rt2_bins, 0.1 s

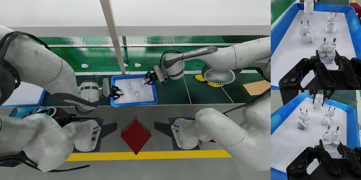R 405 -83 66, -20 81 -55, 92 34 17, 39. L 303 127 50, 18 -81 -56, -98 -21 -1, 39. Camera 70 9 723, 36 -1 -93, -2 -100 0

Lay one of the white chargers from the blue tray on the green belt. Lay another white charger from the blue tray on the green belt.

0 138 124 130 127 105 142 254 141 138 132 132 128 128 255
